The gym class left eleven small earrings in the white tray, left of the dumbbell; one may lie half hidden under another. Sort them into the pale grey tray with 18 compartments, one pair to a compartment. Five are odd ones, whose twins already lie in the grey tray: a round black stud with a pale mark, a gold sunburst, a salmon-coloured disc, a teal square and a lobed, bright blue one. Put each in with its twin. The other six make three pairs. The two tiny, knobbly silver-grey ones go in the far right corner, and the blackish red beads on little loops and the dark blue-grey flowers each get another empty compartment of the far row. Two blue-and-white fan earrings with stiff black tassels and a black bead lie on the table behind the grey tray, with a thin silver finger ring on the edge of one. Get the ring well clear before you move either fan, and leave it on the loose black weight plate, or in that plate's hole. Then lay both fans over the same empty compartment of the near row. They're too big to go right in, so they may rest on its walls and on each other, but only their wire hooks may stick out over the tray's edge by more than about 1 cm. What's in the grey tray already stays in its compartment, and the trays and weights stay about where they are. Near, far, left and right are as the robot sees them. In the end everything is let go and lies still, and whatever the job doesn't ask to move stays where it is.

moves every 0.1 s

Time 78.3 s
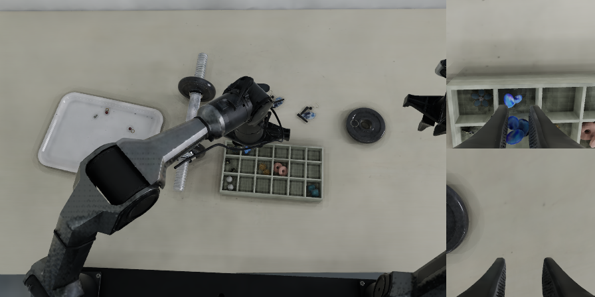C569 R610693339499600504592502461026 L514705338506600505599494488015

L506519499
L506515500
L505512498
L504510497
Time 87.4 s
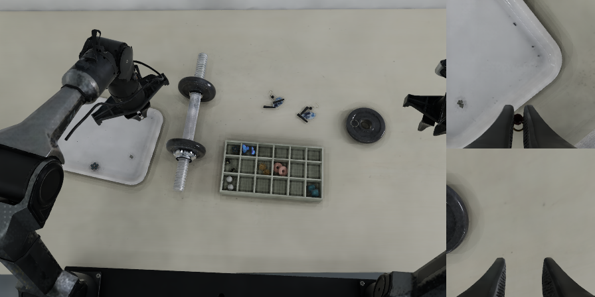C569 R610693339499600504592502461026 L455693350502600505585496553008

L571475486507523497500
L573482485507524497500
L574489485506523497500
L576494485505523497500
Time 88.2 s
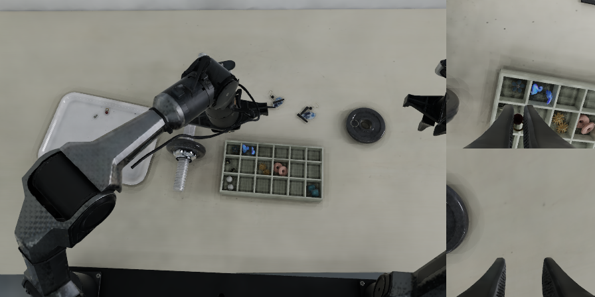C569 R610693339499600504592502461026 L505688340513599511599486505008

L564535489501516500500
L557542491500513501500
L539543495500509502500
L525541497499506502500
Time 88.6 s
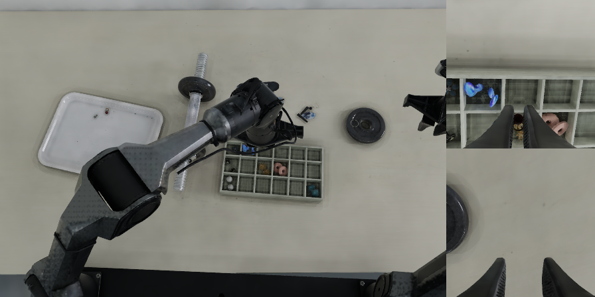C569 R610693339499600504592502461026 L522701336513599508599488492008

L512532500500503501500
L506524502
L504517502
L503516500
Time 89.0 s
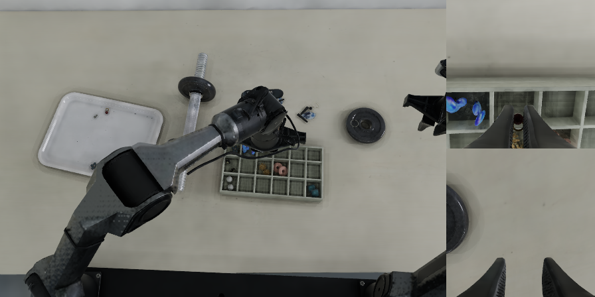C569 R610693339499600504592502461026 L524707336513599508599488491008

L501513499
L501510499
L501508499
L501507499
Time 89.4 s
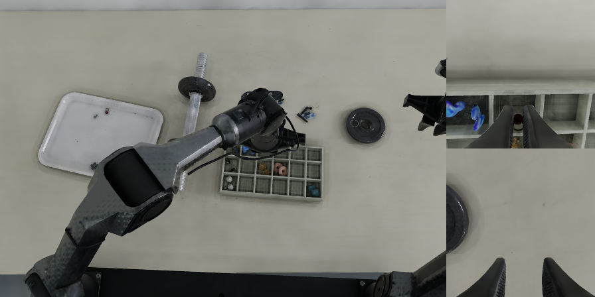C569 R610693339499600504592502461026 L524708336513599508599488491008

L501507499500501501514
L501507499500501501506
L501505499
L501502500
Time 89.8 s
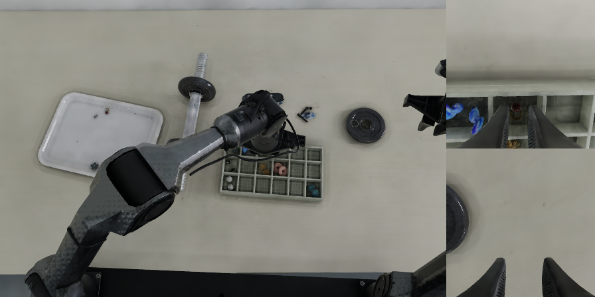C569 R610693339499600504592502461026 L524710336512599508599489490014

hold
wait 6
L500490500
L500481500
L493466499502503499500
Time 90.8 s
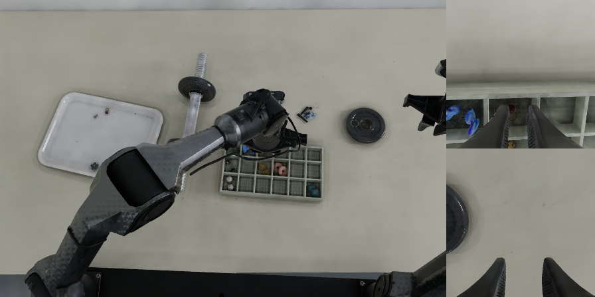C569 R610693339499600504592502461026 L525708337513599509599488490014

L485453497503505499500
L464448495503507500500
L444450494502507503500
L426463493501508506506
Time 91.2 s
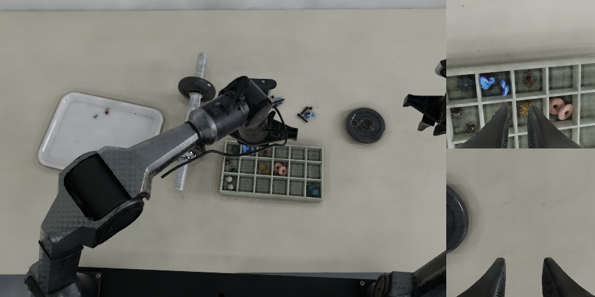C569 R610693339499600504592502461026 L518693335516598512597487481014

L417473492500508508506
L414485491499509509508
L414491490498509509505
L415498489497508509507
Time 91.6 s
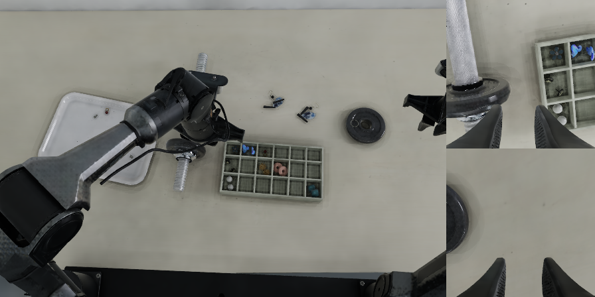C569 R610693339499600504592502461026 L488685333507599510596496471025

L415502489496507509505
L416508488494505508500
L416512488492503508500
L418517487489500507500
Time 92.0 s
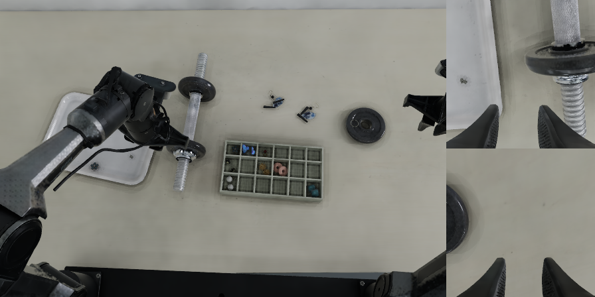C569 R610693339499600504592502461026 L461688331500600504594502466028

L419521487487498506500
L424525486486495504500
L428528485484493503500
L441530486485492501500
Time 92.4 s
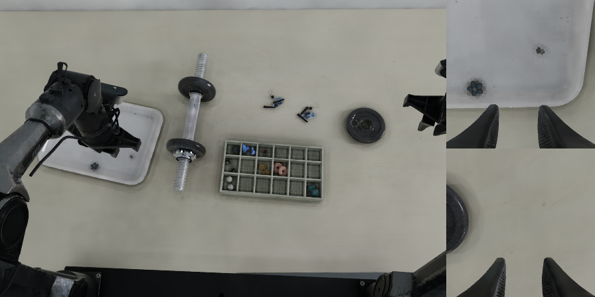C569 R610693339499600504592502461026 L436696330496600491596502472028

L451529486486492500500
L466523488490493500500
L477518491494495499500
L488511493497497499500
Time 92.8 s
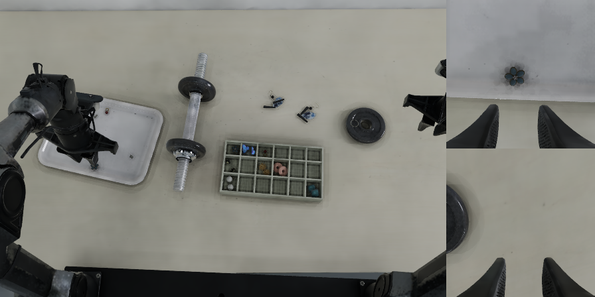C569 R610693339499600504592502461026 L425702327496598481598499479028

L494507495
L498504495
L499503494
L499503494
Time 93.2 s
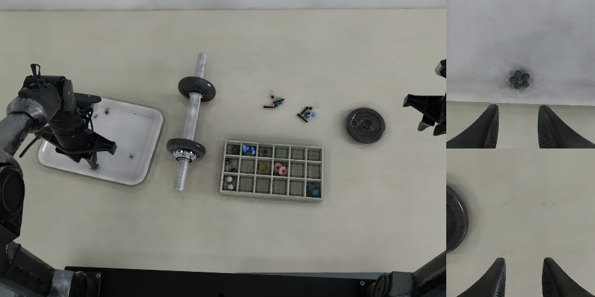C569 R610693339499600504592502461026 L424703327497598482598499479028

L499503494
L499502496
L500501497
hold
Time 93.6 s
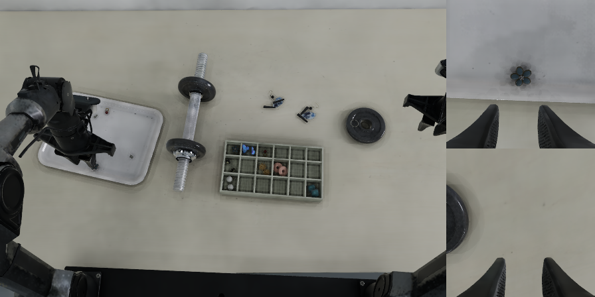C569 R610693339499600504592502461026 L423704326497598481598499479028

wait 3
L501510501501500500500
L502520503503500500500
L502528504
L501529505
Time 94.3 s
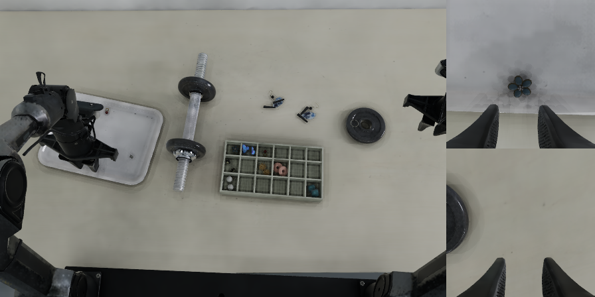C569 R610693339499600504592502461026 L424709326497598481598499479028

L501524504
L500519503
L500512503
L500507503
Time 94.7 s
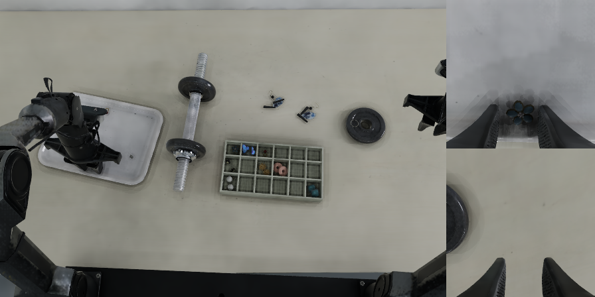C569 R610693339499600504592502461026 L424715327497598483598499479028

L500505501
L500505500
L500504499
L500504498
